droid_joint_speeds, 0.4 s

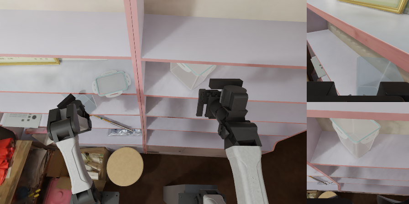R joints 1 71 73 -41 -1 -1, 338 -221 837, 77 2 -64, 3 -100 0, 74. L joints 19 151 67 65 -28 -15, 486 466 486, 64 71 -29, 76 -64 9, 22. Camera 52 -3 1465, 43 -1 -90, 2 -100 2

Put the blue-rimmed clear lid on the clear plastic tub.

[0.00, 0.00, 0.00, 0.00, 0.00, 0.00, 0.00, 0.00, 0.00, 0.00, 0.00, 0.00, 0.00, 0.70]
